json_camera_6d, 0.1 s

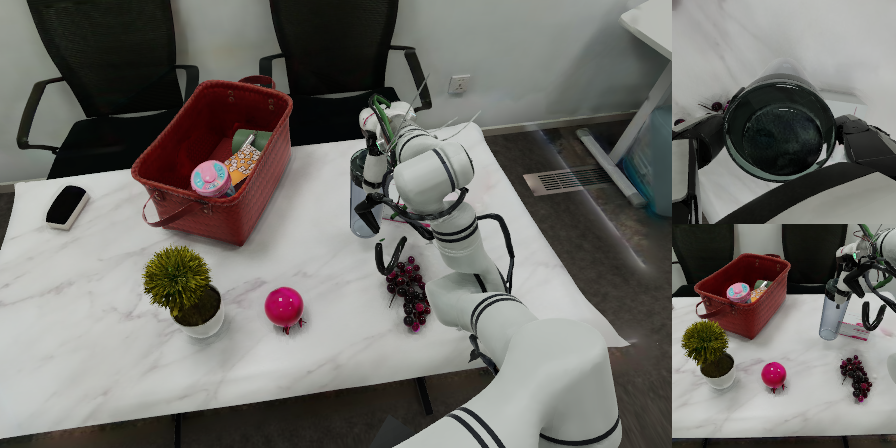R 72 -106 864, 3 62 78, 9 -78 62, 78, tips 47 36 153, 46 141 164, 17 89 88, 0 92 82, -18 95 79. Camera 849, 0 -61 -79
{"arm": {"position": [0.072, -0.106, 0.864], "rotation": [-0.996, -0.049, 0.076, 0.085, -0.784, 0.615], "gripper": 0.078, "thumb": [0.047, 0.036, 0.153], "index": [0.046, 0.141, 0.164], "middle": [0.017, 0.089, 0.088], "ring": [0.000, 0.092, 0.082], "little": [-0.018, 0.095, 0.079]}}

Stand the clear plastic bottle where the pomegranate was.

{"arm": {"position": [0.072, -0.108, 0.863], "rotation": [-0.996, -0.048, 0.076, 0.084, -0.787, 0.611], "gripper": 0.035, "thumb": [0.047, 0.036, 0.153], "index": [0.046, 0.141, 0.164], "middle": [0.017, 0.089, 0.088], "ring": [0.000, 0.092, 0.082], "little": [-0.018, 0.095, 0.079]}}
